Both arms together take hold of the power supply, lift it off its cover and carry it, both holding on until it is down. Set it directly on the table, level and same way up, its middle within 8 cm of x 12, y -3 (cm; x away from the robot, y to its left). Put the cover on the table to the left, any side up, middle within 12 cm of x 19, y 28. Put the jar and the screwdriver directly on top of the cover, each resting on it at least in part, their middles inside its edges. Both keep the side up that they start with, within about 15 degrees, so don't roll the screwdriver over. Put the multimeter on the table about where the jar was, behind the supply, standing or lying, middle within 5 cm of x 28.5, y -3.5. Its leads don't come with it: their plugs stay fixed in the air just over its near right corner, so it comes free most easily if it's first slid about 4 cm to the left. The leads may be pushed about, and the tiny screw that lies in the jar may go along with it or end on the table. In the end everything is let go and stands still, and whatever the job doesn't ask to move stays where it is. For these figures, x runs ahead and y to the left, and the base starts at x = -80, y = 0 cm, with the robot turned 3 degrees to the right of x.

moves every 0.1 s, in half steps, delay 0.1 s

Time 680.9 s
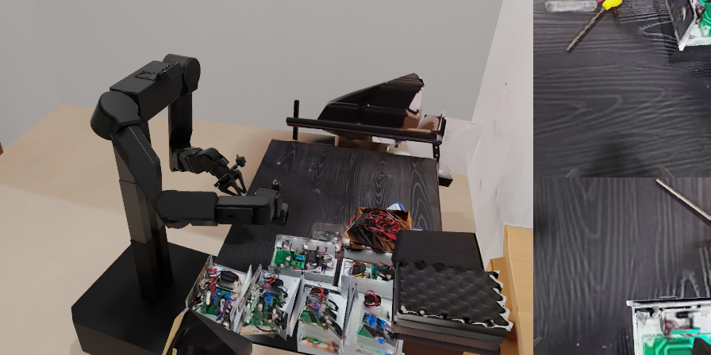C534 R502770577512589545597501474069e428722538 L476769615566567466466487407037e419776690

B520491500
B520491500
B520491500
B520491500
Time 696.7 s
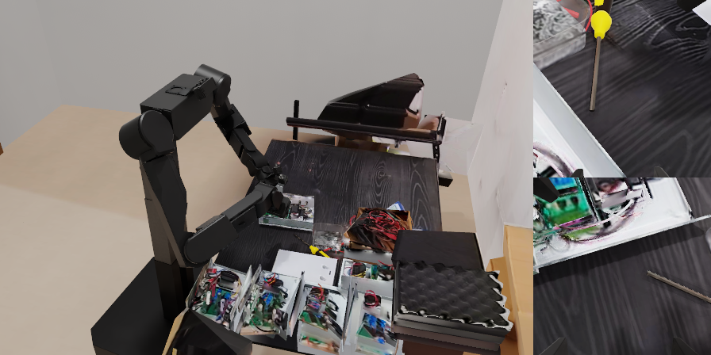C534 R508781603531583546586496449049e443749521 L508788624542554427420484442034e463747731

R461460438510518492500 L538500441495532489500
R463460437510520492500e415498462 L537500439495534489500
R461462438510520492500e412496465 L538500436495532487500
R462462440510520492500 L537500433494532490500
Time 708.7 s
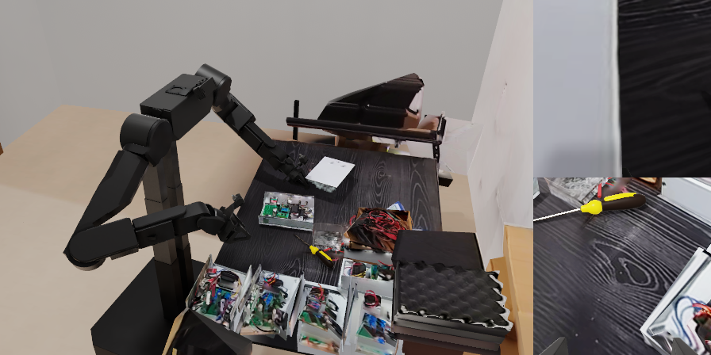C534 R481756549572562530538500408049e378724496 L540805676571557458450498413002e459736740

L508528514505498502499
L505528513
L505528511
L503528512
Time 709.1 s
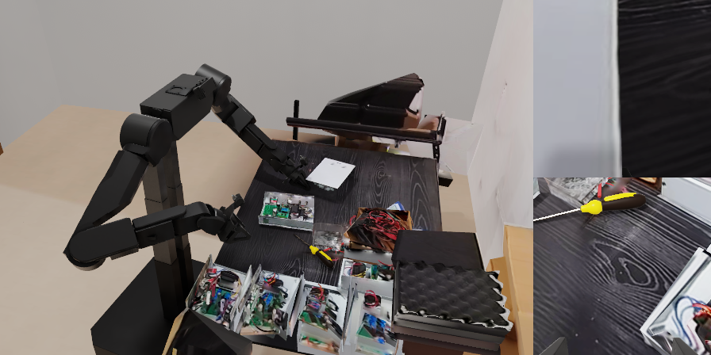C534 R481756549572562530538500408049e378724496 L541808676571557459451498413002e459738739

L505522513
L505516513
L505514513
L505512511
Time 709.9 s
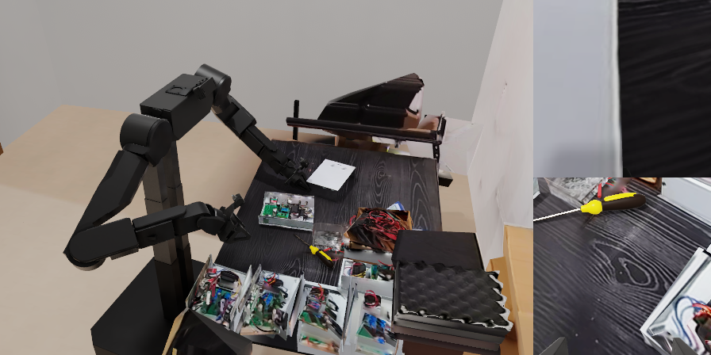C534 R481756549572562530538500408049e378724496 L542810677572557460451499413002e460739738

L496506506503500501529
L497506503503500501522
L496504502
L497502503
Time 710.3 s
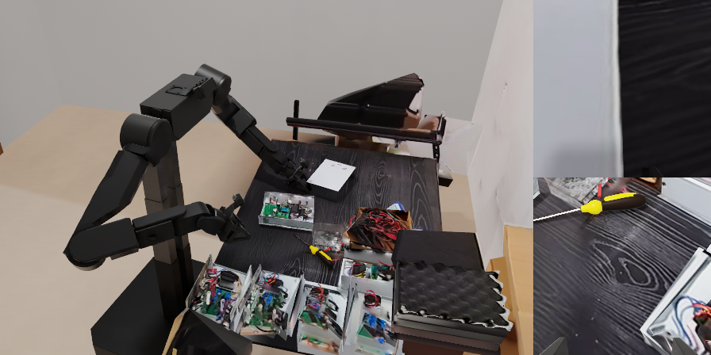C534 R481756549572562530538500408049e378724496 L542811677572557460452500413029e460738738

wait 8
L482486510
L465472519
L454440510
L468406496495502498500
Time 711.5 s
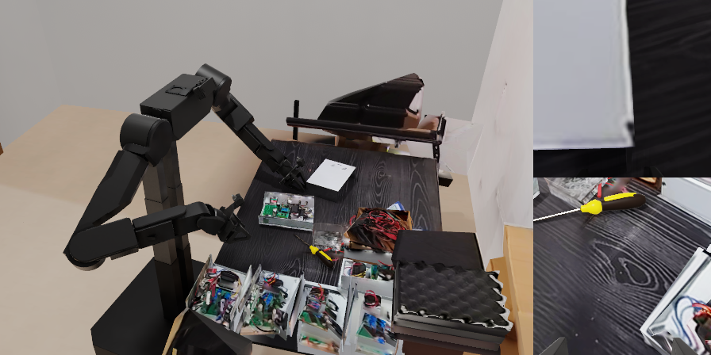C534 R481756549572562530538500408049e378724496 L537810682571560463452502412029e458735741

L488382466492502497500
L498380453492502497500
L505404429491500499540
L506432422495498504540
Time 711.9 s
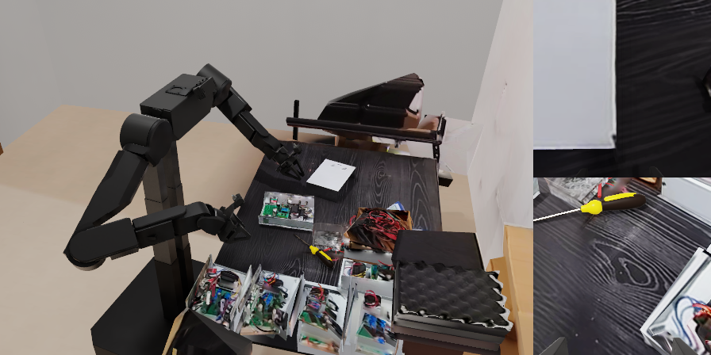C534 R481756549572562530538500408049e378724496 L533794680570562464453502412036e456727746

L512456410495496504540e513560464
L511470398493496505538e516578450
L505488398490494508526
L509490403494496507512
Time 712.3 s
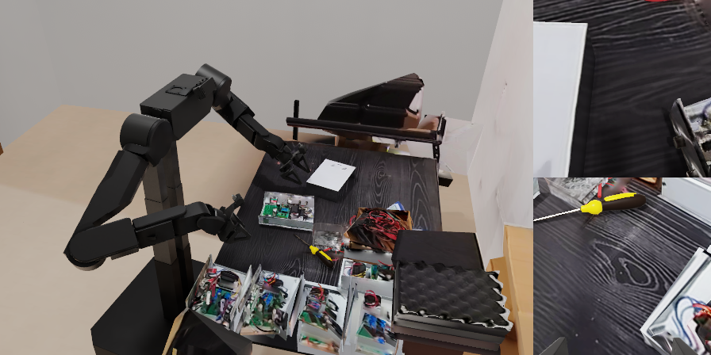C534 R481756549572562530538500408049e378724496 L536789666567568470459502409098e460737739

L513490406494494507500
L511490402495494509500
L509492403495496509500
L513492406495496509500
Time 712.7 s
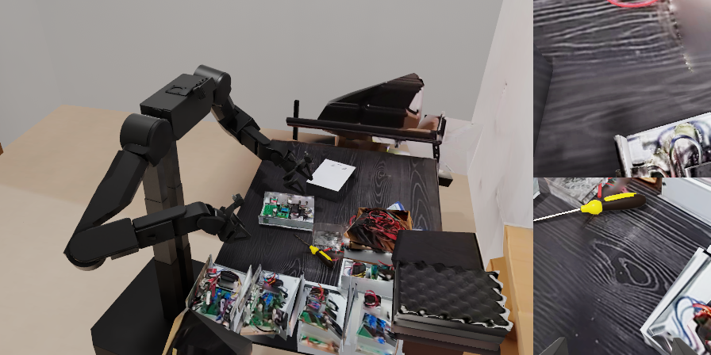C534 R481756549572562530538500408049e378724496 L538788651564573475463500407099e467749726

L513498412498494510500
L514504414498494512500
L512506415500494511500
L515506416500492511500
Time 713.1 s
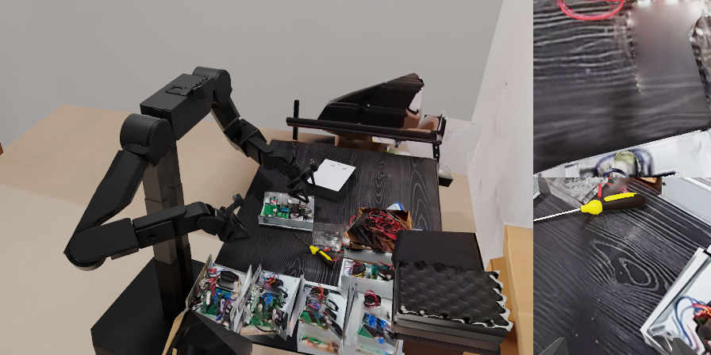C534 R481756549572562530538500408049e378724496 L540788637560577480469500405099e476757712

L513506412500494511500
L514506414500494511500
L513506417501494513500
L514506420502494510500
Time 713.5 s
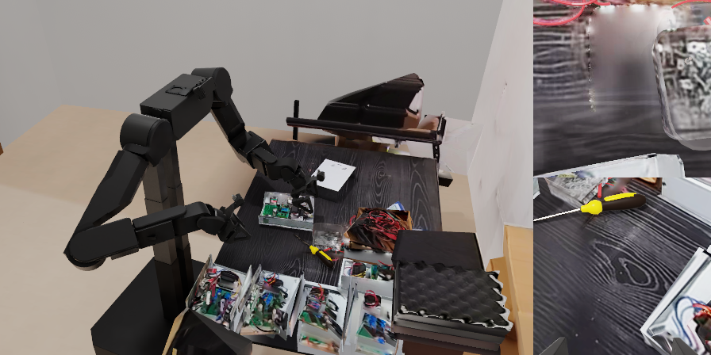C534 R481756549572562530538500408049e378724496 L542789623554583485474499403099e483762697

L511502443500496506500
L508504451500496506500
L506504456500496506500
L507502449500498506500
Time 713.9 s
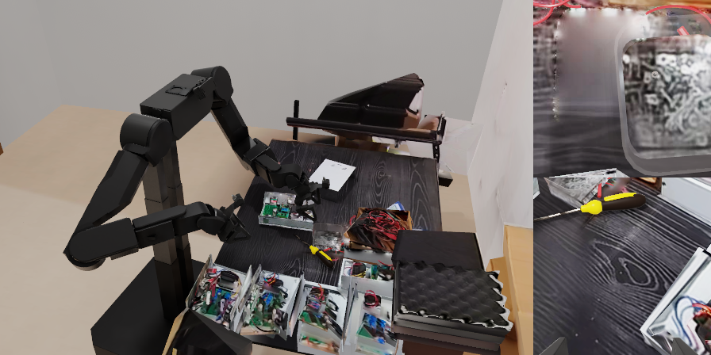C534 R481756549572562530538500408049e378724496 L544791615551585488478500403099e487763686

L507496454500498504500
L505498470
L504498474
L502498473499500503500
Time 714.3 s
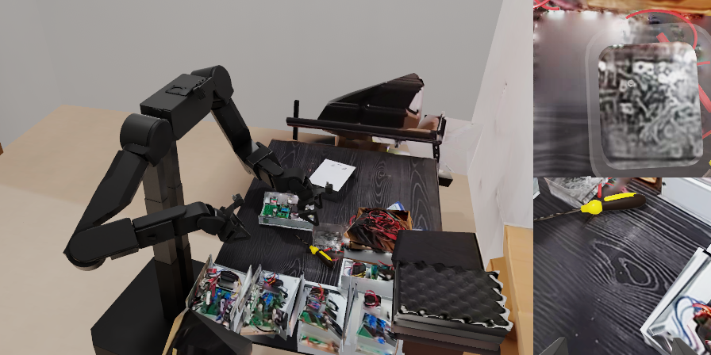C534 R481756549572562530538500408049e378724496 L545791610549586490479500402099e490763680

L505496470
L505494470498500501500
L504496472499498503500e522490475
L503496471e524488475
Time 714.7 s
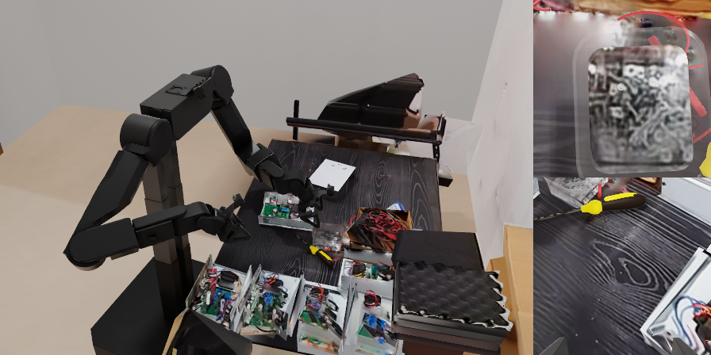C534 R481756549572562530538500408049e378724496 L545791608548587491481500402099e491763677

L504494474
L502498484
L496502484
L494500485
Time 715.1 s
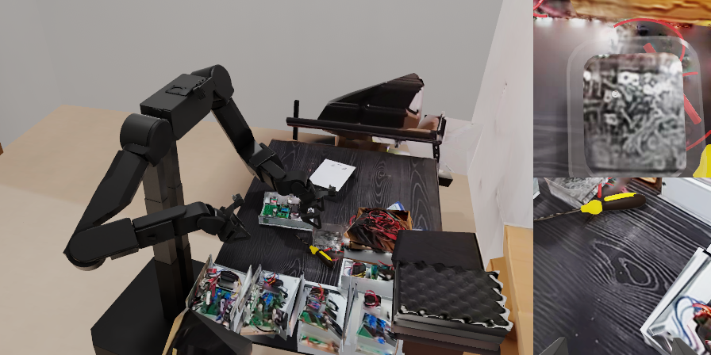C534 R481756549572562530538500408049e378724496 L546791606549587492481501402099e493762676

L494500485
L496498484
L496498486
L501498493
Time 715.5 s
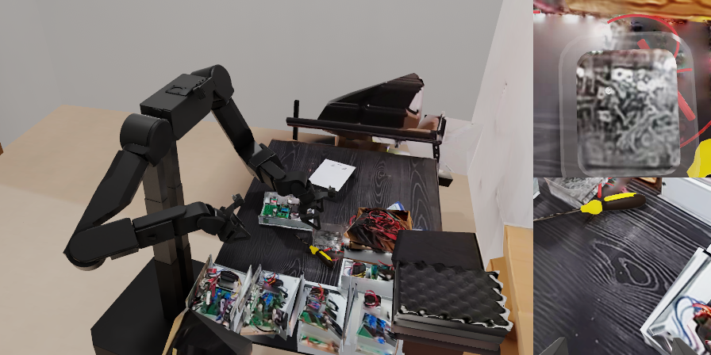C534 R481756549572562530538500408049e378724496 L545791605548587490480500402099e493762675

L501498497
hold
hold
L508518494502500504500
L516538491502498506500
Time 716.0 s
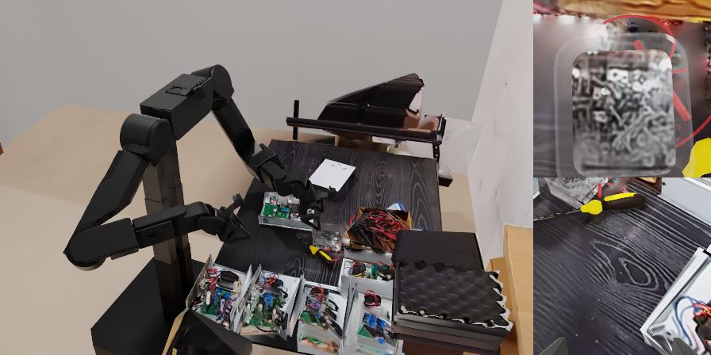C534 R481756549572562530538500408049e378724496 L545791604547588490480500402099e493762674

L514530496
L512530502
L519526503
L517532504500496504500
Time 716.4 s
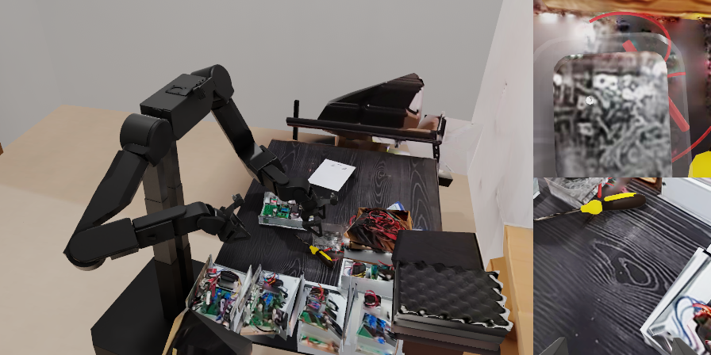C534 R481756549572562530538500408049e378724496 L547797602546588491479500402099e493762672

L512526503500496504500
L511514506
L510510504
L512510502
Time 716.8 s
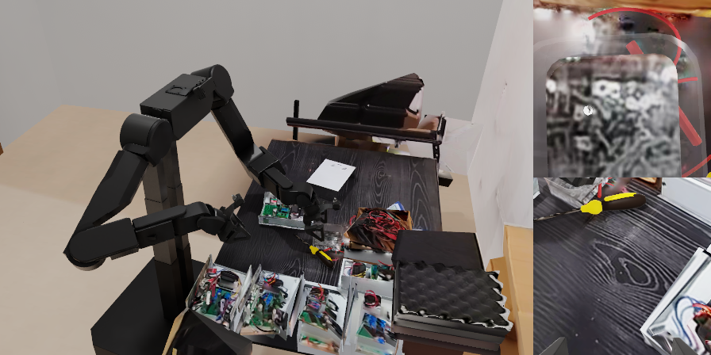C534 R481756549572562530538500408049e378724496 L549802602545589491480501402099e493763670

L512512502
L512512503
L513512505
L510508504
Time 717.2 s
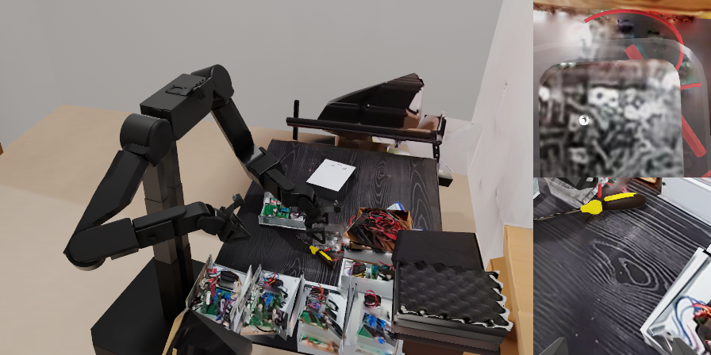C534 R481756549572562530538500408049e378724496 L550804601545589491480500402099e492763670

L506502504
L505498502
L505496502
L506496504
L506496504
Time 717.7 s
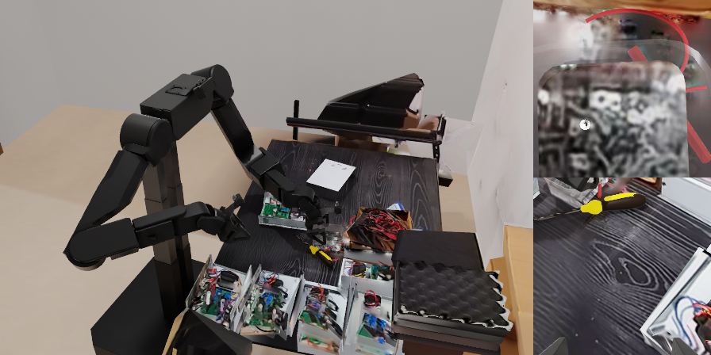C534 R481756549572562530538500408049e378724496 L551805602544589492480501402099e492763669

L505498502
hold
hold
hold
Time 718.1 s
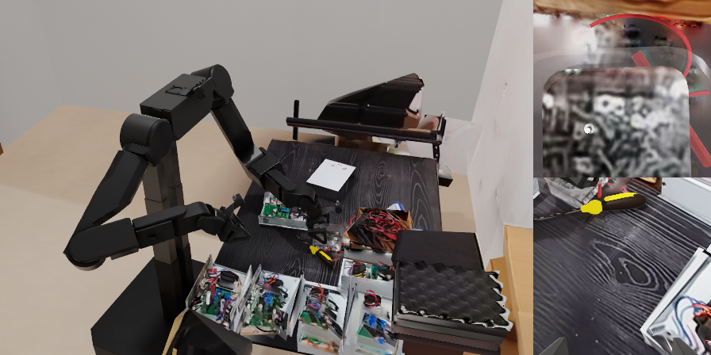C534 R481756549572562530538500408049e378724496 L551805602545589492481500402099e492763669

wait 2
L503506501
L507514501
L507518501
L507518501
L508518499
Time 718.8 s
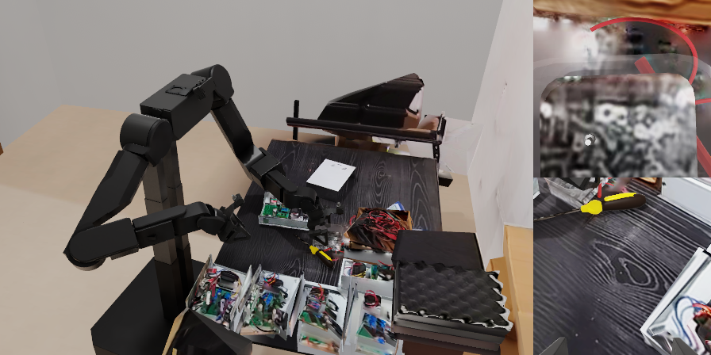C534 R481756549572562530538500408049e378724496 L553807602545589491481500402099e492763669

L510518498
L509520501
L509522501
L505516502
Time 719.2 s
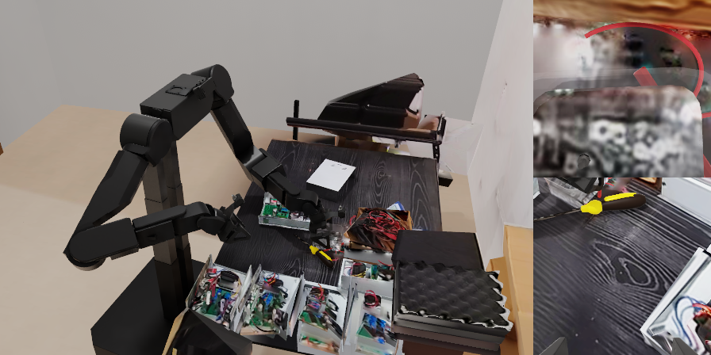C534 R481756549572562530538500408049e378724496 L555811601545589491481500402099e492763667

L502508504
L500500500
hold
L500498500500500500460
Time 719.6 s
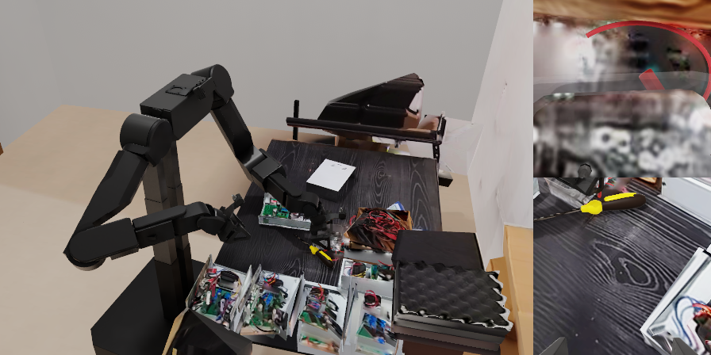C534 R481756549572562530538500408049e378724496 L555812602544589492481500402099e492763667

L500498500500500500460
L502498499500500500460
L502498499500500500460
L502498499500500500460
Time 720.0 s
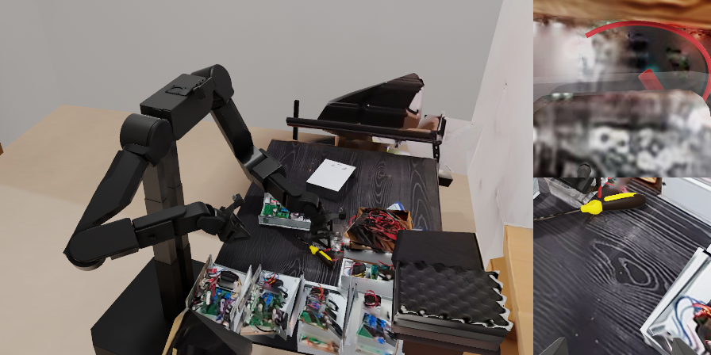C534 R481756549572562530538500408049e378724496 L555812602544589492481500402083e492763667

L502498499500500500460
L502468499
L503440501
L508412503500502494490
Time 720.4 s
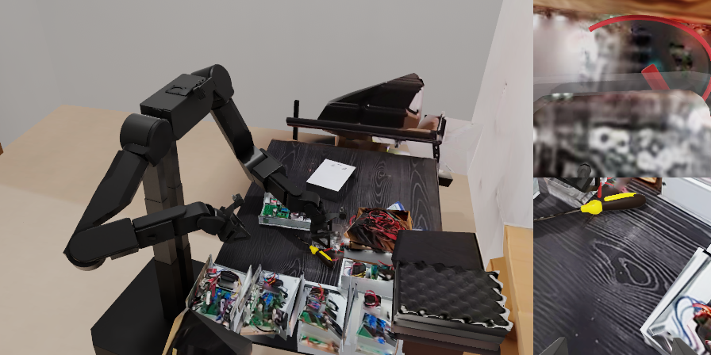C534 R481756549572562530538500408049e378724496 L554811602541591493483500402083e493763667

L516392506498504490490
L519398505497504488490
L514414503497504488490
L504450500499504492490
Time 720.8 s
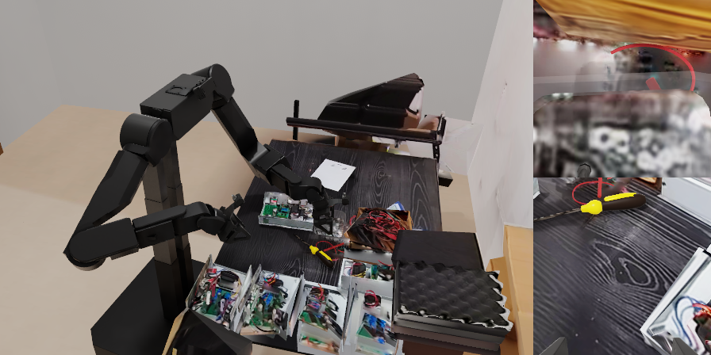C534 R481756549572562530538500408049e378724496 L556794604542591493484500401083e498760670

L502476499500504494490
L503488501500504496490
L503488501
L501488502
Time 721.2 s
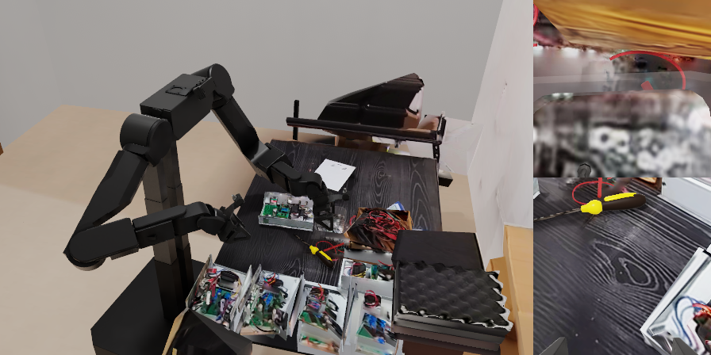C534 R481756549572562530538500408049e378724496 L556792604542590492483499402083e499759671

L503488501
L502490499
L502494499
L502496499
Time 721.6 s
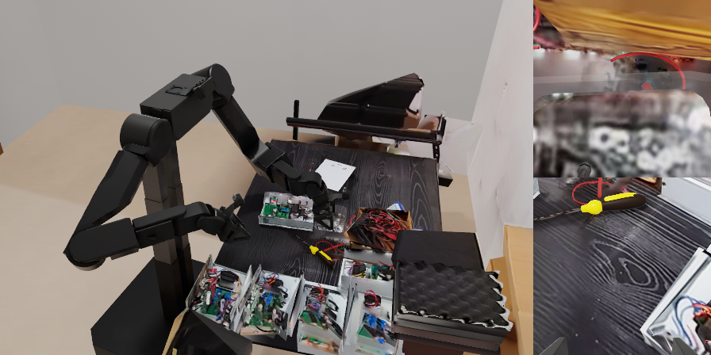C534 R481756549572562530538500408049e378724496 L556791604543590491482499402083e499758672

hold
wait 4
L504498524
L508498551500504500490
L509502574500506500490
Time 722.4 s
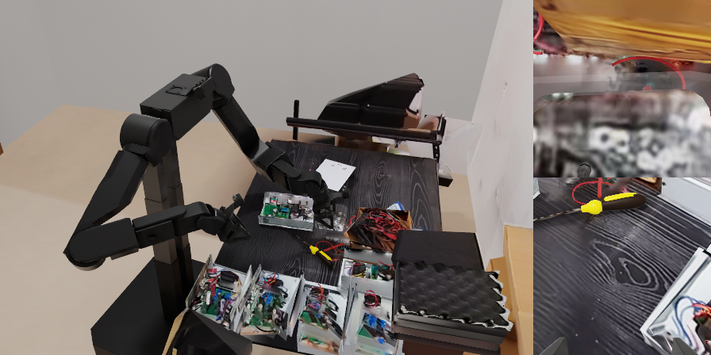C534 R481756549572562530538500408049e378724496 L557790605545589491480500402083e499758674

L505510585499504503490
L502510582498502505490
L507504578497502503490
L510500576499504503490e492478575
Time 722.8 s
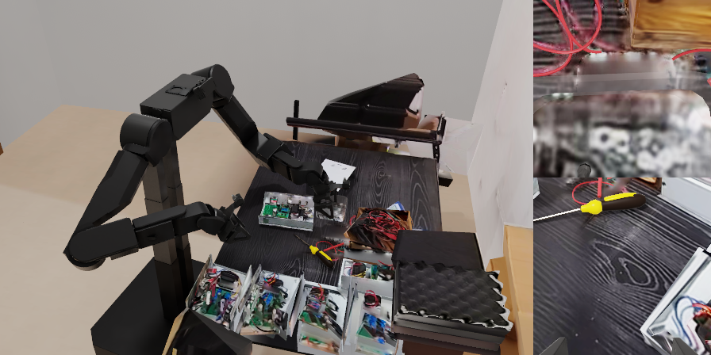C534 R481756549572562530538500408049e378724496 L559790620544589489474501403083e498756688

L510502580499504503490e492474575
L509502583
L506506580499502503490
L504508576497504503490
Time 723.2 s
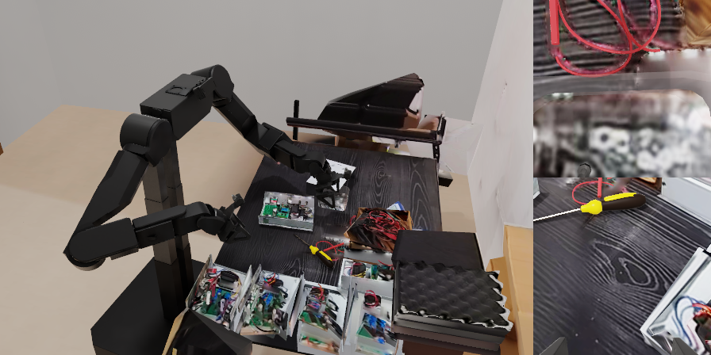C534 R481756549572562530538500408049e378724496 L562789634544589487470501405083e497751702

L507504584499502503490
L510500587501502502490
L512500584501502502490
L509502583499502503490
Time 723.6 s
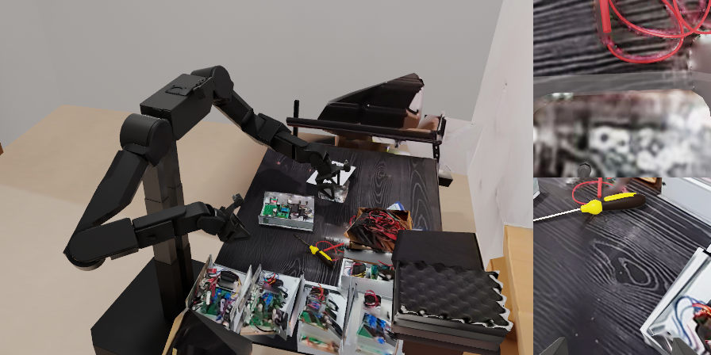C534 R481756549572562530538500408049e378724496 L564789649543589484464501407083e493745715

L509506583499502503490
L510508591502500504490
L511510593502498504490
L515512598502498504490
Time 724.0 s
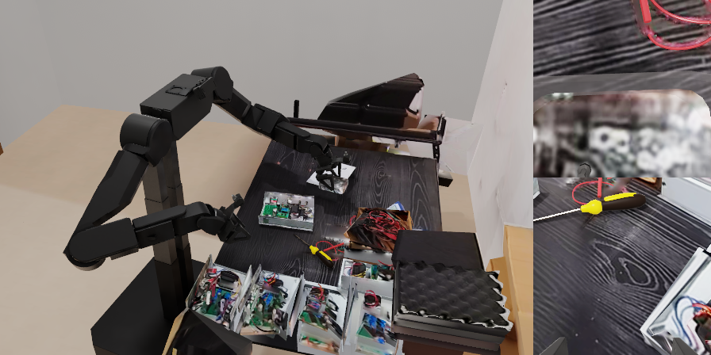C534 R481756549572562530538500408049e378724496 L566788660543588481459500409083e490739724

L514514600502498506490
L515512602502496506490
L514510600502496504490
L514512600502498504490
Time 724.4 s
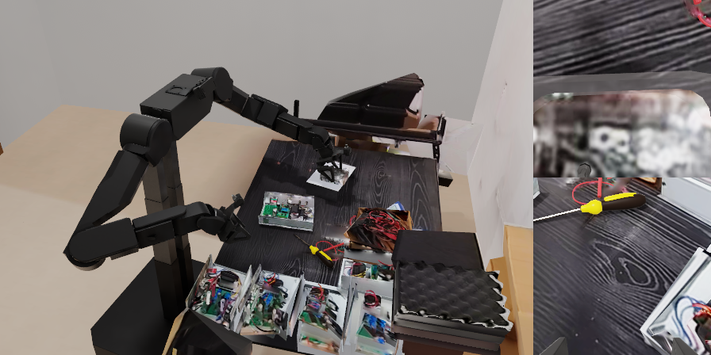C534 R481756549572562530538500408049e378724496 L568788675542588479454500411083e488731732

L512512601502498506490
L515510607502496506490
L514508600502496504490e485474521
L511510578502492504490e488488514
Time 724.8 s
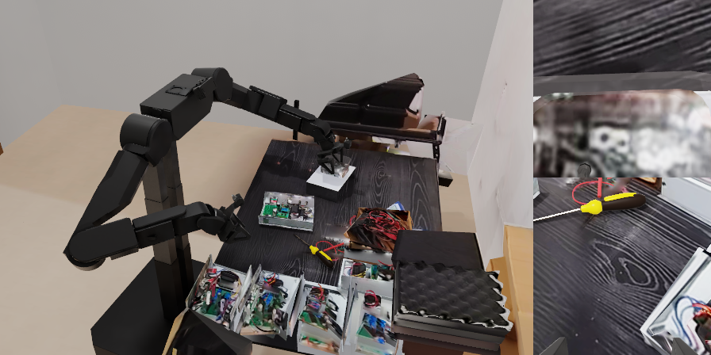C534 R481756549572562530538500408049e378724496 L571788689540589477449500414083e486725737

L509522562501492502490
L505528552
L502532558502494506490
L502530556502494506490
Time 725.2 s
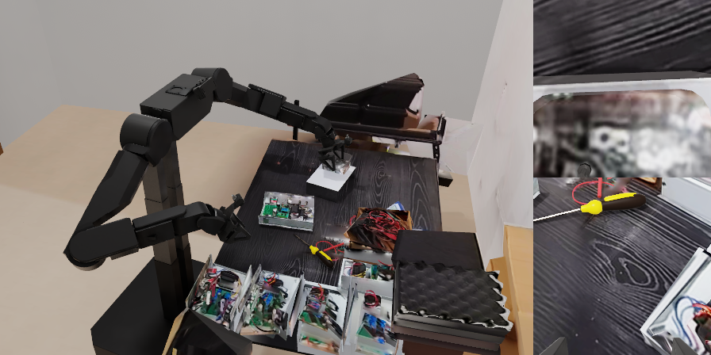C534 R481756549572562530538500408049e378724496 L572790696540589476449500414083e486723738

L501530543502494504490
L501524532502494504490
L499524524502494504490
L501524517501494502490
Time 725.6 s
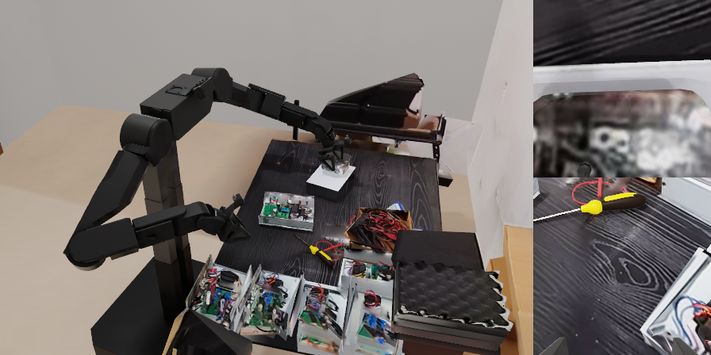C534 R481756549572562530538500408049e378724496 L572793700539589477449500414083e486723738

L500526515
L498528512
L498526510
L498518510
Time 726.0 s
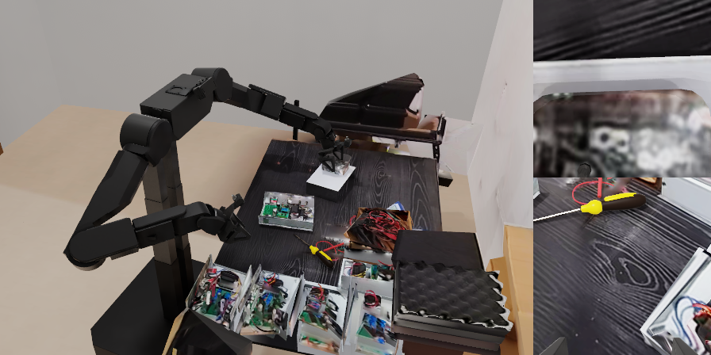C534 R481756549572562530538500408049e378724496 L573796700540589477450501414083e486724738

L498512512
L498510512
L498510512
L498512512
L497510508
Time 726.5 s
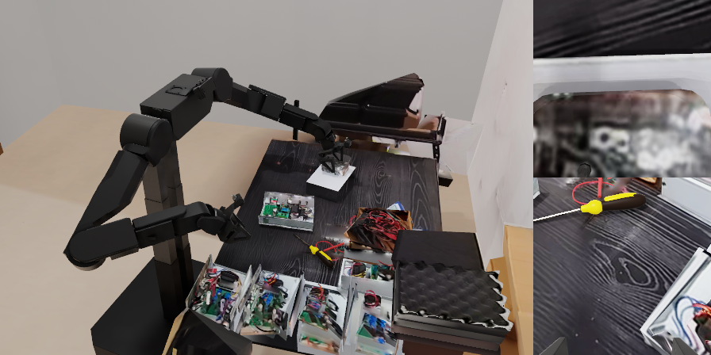C534 R481756549572562530538500408049e378724496 L573796701540589478450500413083e486724737

L497508503499498503518
L497504499499500503518
L498504501500500500516
hold
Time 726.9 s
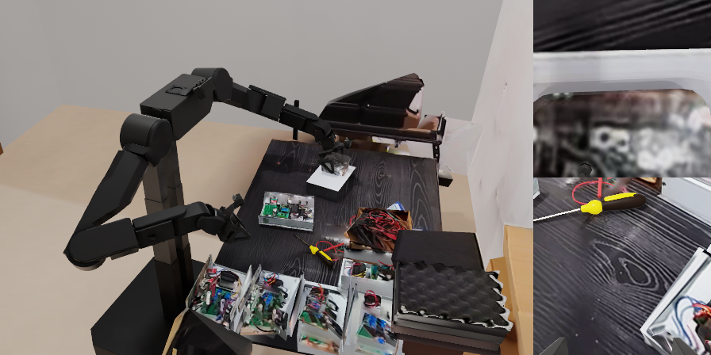C534 R481756549572562530538500408049e378724496 L573797702540589478451500413099e486725737

L497504499
L496506500
L496504502
hold
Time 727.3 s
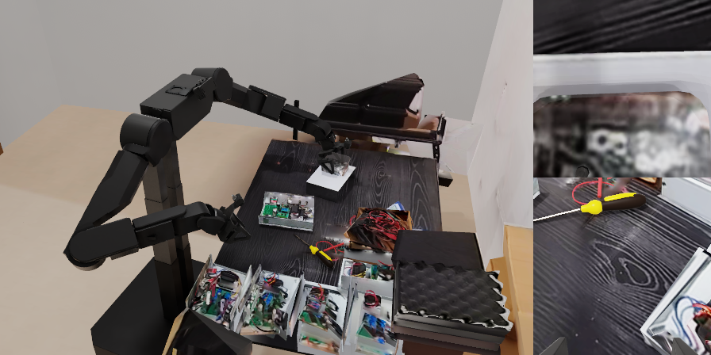C534 R481756549572562530538500408049e378724496 L573797701540589477451500413099e486724738

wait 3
L499466503
L498432501
L501396487498504496460
L510374476499506492460
L498410449497510493468
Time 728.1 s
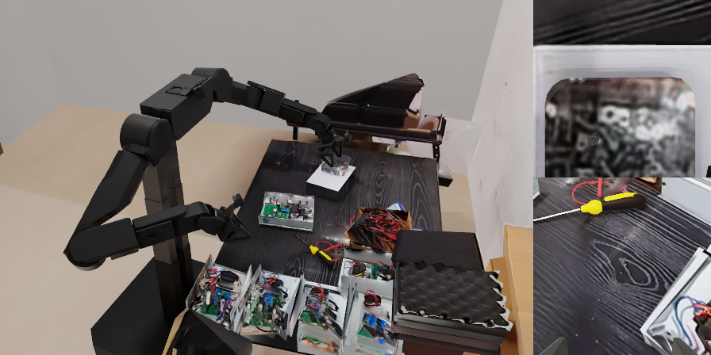C534 R481756549572562530538500408049e378724496 L572785702538590479453500412065e484720740

L482452427495512493489
L471486415494514496500
L468498409494514496500
L471498410496514495500
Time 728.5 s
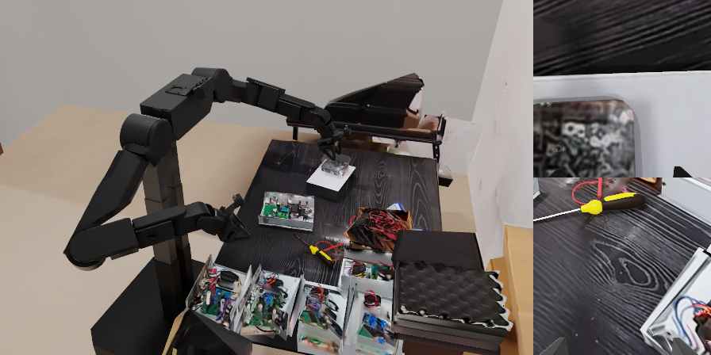C534 R481756549572562530538500408049e378724496 L569779693540589476449500414053e484718741

L469498411497514497500
L468500409497514497500e500540480
L470500408494514496500e501544476
L473494405491514495500
